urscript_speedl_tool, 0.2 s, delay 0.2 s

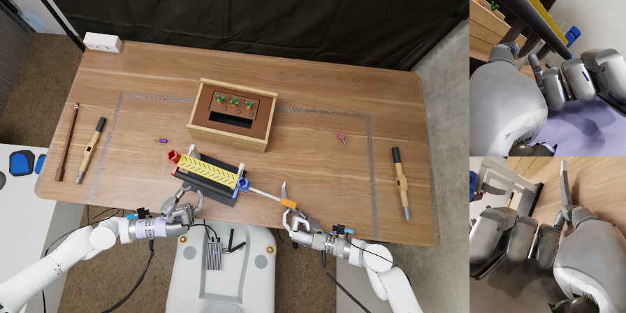R 193 865 49, -28 26 92, 96 5 28, 0, tips -53 -158 222, -53 -163 224, -30 -142 132, -10 -145 128, 10 -152 121. L -126 759 102, 43 -26 86, 89 -4 -46, 19, tips -53 158 213, -52 186 215, -24 158 120, -4 160 116, 15 166 107. Camera 882, 0 96 27, 100 0 0

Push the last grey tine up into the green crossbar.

speedl(in_tool([0.007, -0.001, -0.004, 0.01, 0.00, 0.00]), a=5) # right
rq_move(255) # right
set_thumb([0.000, 0.000, 0.000]) # right
set_index([0.000, 0.000, 0.000]) # right
set_middle([0.000, 0.000, 0.000]) # right
set_ring([0.000, 0.000, 0.000]) # right
set_little([0.000, 0.000, 0.000]) # right
speedl(in_tool([0.000, 0.000, 0.000, 0.00, 0.00, 0.00]), a=5) # left
rq_move(199) # left
set_thumb([0.000, 0.000, 0.000]) # left
set_index([0.000, 0.000, 0.000]) # left
set_middle([0.000, 0.000, 0.000]) # left
set_ring([0.000, 0.000, 0.000]) # left
set_little([0.000, 0.000, 0.000]) # left
